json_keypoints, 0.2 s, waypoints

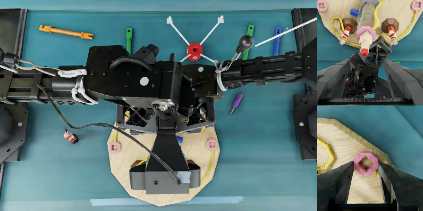R 77 -3 24, 11 12 -99, 71 -70 -1, 29. L -49 -4 273, 1 -1 -100, -2 100 -1, 41. Camera -160 12 775, 28 -1 -96, 0 -100 1
{"right": {"points": [63.6, -17.9, 142.7, 59.1, 14.0, 24.5, 94.2, -20.6, 24.2]}, "left": {"points": [-49.4, -3.1, 392.6, -49.2, 26.5, 272.3, -48.1, -34.6, 272.8]}}

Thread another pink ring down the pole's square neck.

{"right": {"points": [65.2, -20.3, 164.0, 63.1, 8.5, 45.6, 93.3, -21.1, 45.5]}, "left": {"points": [-59.6, 4.4, 409.2, -59.5, 35.6, 289.3, -61.5, -26.0, 289.1]}}
